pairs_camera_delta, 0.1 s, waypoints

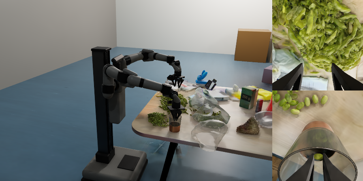R 265 195 1639, 0 94 35, 97 -9 23, 13. L 341 -38 2020, 0 94 34, -65 -26 71, 44. Base. Camera 830, 0 -94 -34

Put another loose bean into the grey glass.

R: position x=+0 y=+2 z=+1 rotation rx=-0.2 ry=-0.1 rz=+0.0 grip=-3 | L: position x=+1 y=+0 z=+1 rotation rx=+0.1 ry=-0.2 rz=-0.8 grip=+1 | base forward=+0 left=+0 turn_left=+0.0
